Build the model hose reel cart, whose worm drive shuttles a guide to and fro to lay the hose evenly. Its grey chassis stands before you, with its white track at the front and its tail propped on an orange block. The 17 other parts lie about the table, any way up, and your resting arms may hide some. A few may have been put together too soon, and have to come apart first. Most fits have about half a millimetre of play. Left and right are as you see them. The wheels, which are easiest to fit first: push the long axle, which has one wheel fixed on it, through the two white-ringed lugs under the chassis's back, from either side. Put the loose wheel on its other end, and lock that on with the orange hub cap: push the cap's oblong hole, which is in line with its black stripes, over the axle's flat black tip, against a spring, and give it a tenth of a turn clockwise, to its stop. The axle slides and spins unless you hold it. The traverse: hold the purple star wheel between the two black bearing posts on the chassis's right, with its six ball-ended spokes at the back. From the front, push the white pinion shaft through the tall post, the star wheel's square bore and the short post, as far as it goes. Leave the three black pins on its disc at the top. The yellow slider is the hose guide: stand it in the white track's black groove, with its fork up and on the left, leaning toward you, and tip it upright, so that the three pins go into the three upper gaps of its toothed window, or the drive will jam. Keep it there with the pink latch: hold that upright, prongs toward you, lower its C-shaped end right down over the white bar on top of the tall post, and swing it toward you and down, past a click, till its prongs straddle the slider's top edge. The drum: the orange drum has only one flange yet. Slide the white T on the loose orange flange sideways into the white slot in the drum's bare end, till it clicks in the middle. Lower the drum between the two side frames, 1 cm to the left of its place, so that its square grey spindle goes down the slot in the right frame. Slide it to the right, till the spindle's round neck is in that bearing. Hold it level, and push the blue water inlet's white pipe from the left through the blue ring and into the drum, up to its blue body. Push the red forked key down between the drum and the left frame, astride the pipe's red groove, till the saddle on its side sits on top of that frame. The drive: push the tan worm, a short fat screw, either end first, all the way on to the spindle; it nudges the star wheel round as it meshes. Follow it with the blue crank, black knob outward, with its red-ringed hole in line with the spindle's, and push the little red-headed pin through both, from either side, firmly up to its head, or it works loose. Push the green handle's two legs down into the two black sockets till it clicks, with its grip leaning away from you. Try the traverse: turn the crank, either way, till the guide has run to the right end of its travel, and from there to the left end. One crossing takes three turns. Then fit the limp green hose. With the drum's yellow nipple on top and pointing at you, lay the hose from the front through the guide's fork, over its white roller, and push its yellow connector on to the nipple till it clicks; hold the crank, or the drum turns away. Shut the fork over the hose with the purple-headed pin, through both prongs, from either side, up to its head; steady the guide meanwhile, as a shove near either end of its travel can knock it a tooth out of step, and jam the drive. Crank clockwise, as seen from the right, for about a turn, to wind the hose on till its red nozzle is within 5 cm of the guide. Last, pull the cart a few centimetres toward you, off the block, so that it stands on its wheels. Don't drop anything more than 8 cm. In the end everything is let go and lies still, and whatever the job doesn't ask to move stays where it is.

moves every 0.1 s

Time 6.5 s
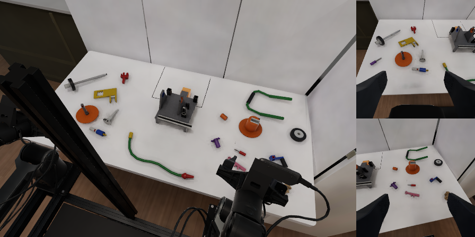C555 R550630307539553576589501454100 L399634349528559575594498467100

R507492503493498496500 L502494507496495496500
R514483507487497492500 L505489513491490491500
R521478511482495489500 L507484520489485487493
R524478513480494488500 L509480523489484485493
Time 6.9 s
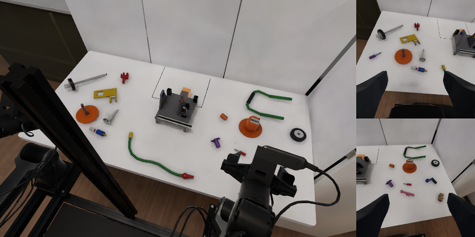C555 R554625309540560570590490458100 L400632353524565572597489478095

R526480517479493488500 L509481526490484484492
R527481519479492488500 L509482528490484484500
R529485522479492488494 L507485530490483484494
R531488523478492489494 L506486532490483485500
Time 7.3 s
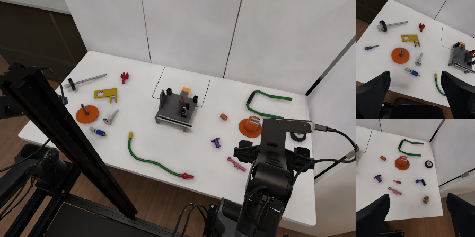C555 R562619316542569559591470470096 L402628361521571567596473499087

R532491525478491490500 L505488533490482485495
R532492527479490491500 L504490535491482485500
R532496531481489492500 L502493536491481485494
R534499532481490491500 L501494537492481486500
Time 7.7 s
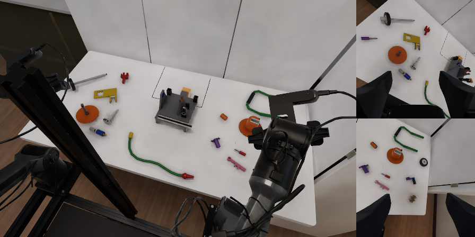C555 R572617325543578546590457489095 L402626371518577561589460523080

R525500522486493493500 L502495526495488490500
R525502522486493494500 L500496526495488490500
R527504525485491494500 L499498529495486489500
R522503520488492495500 L500498525496489491500
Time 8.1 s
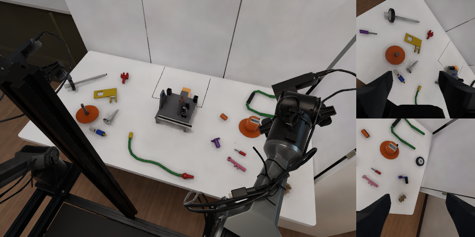C555 R579617332544581538587452502095 L402627379517580558582455537079

R524508521486492495494 L498499527496487490493
R527511524485491495494 L496501530495486490493
R524509521488493496500 L497500526496488491500
R524513522487492496500 L496502527496487491495
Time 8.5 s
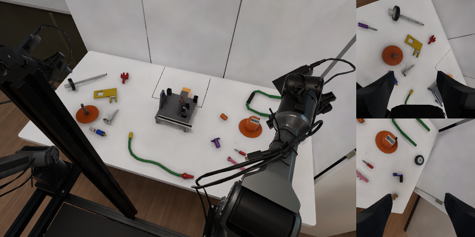C555 R586621339544585529585450519089 L401628387517582555571452551073

R527515524486491496500 L495504529495486490495
R525513521487492496500 L495503526496488491500
R525517521486491496500 L494505527496487491500
R527520522486491496500 L492508529496486491500
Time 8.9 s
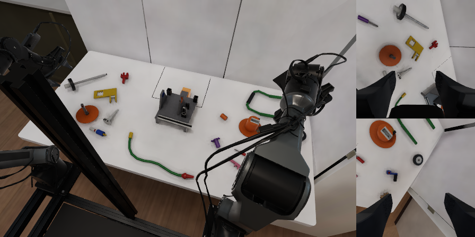C555 R593626348544588520580452535089 L398632395516585550557451566069

R524519519487492497500 L493505527497487492500
R524522519487491497500 L492507527497486491493
R525524520486490497500 L490509528496485491493
R524523518487491497500 L491508526496487492500
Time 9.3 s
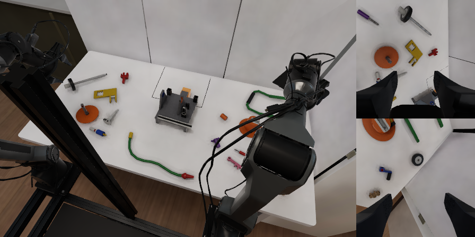C555 R600634354544589511575456550089 L395636403516587547542451576062

R524526518487491498494 L490510526496486491500
R524529518487490498494 L488512526496485491500
R523528516488491498500 L489511525497486492500
R523531515487491499500 L488513525497486492492
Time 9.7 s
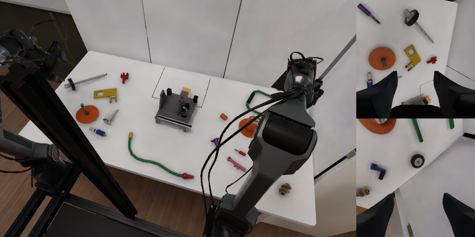C555 R606643361544590503569464563084 L391641410516589544526454585060

R524532514486490499500 L487514525497485492492
R523531512487491499500 L487514524497486492500
R522534510486491499500 L486515523497486492500
R521536509486491499500 L485517523497485492500
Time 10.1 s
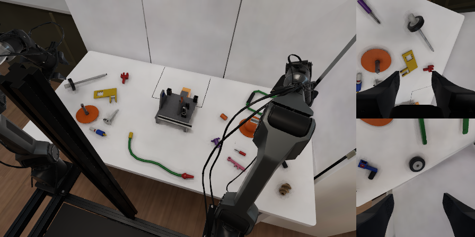C555 R612654366544590496561473575084 L386647416516590541509457590055

R520536508487491500500 L485517522497486493500
R519538506486490500495 L485518521497485493493
R519539505486490500495 L484519521497485493493
R519539504487490500500 L484519520497485492500
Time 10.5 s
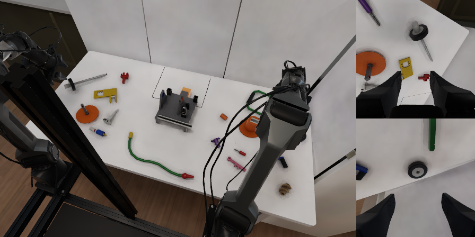C555 R616667369544589488552485584079 L381654422516591538492462592048

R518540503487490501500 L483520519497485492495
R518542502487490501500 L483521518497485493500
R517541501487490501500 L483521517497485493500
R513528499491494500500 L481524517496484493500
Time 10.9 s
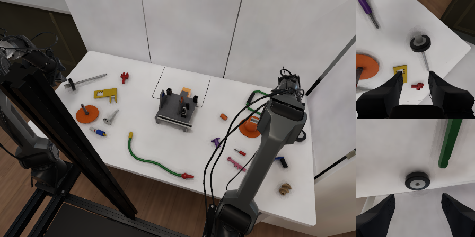C555 R620681371544588481543498590079 L375662426516592536475469592044

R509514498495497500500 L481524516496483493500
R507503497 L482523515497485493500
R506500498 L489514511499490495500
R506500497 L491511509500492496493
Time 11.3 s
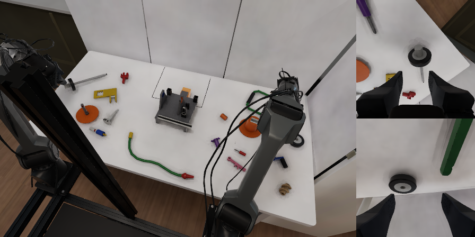C555 R621683371544587481541499591079 L371670429517593534461475589044

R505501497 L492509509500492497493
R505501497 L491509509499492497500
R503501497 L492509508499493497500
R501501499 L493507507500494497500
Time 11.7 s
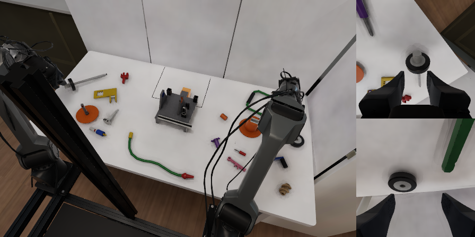C555 R622683371545587480541499591079 L368674430517593533454478586038

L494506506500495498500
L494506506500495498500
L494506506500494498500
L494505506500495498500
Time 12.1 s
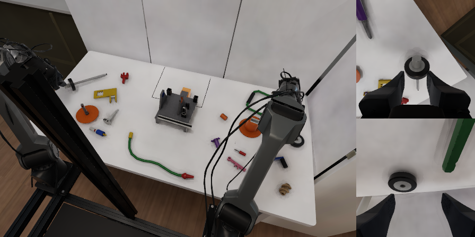C555 R622683371545587480541500591079 L366676431517593532450480584038

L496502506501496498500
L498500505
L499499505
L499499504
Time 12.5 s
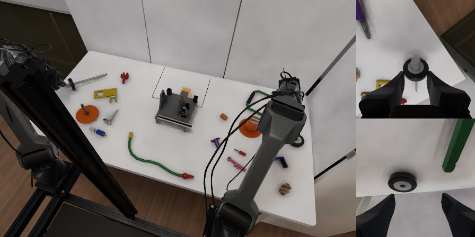C555 R622683371545587480541500591079 L366677431517593532448480583038

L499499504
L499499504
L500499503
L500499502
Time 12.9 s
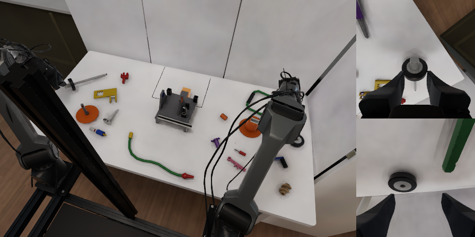C555 R622683371545587480541500591079 L366677432517593533448480583038

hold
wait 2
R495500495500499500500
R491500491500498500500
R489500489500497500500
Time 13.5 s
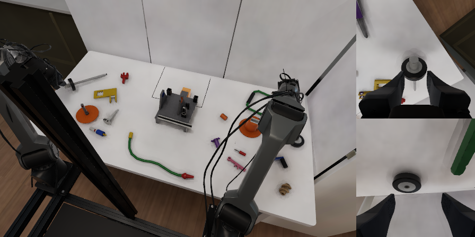C555 R621684368544587479540502592079 L366677432517593533447480583038

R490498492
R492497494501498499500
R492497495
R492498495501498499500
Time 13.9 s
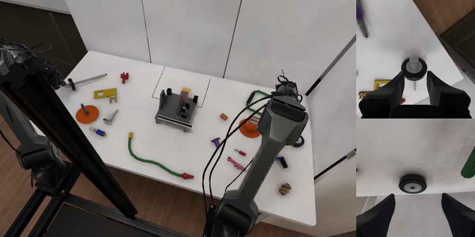C555 R619683366545587481538501593079 L366677432517593533447480583038

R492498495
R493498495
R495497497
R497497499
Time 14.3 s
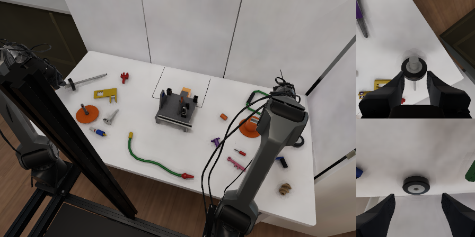C555 R617683365546587481536501593079 L366677432517593533447480583038

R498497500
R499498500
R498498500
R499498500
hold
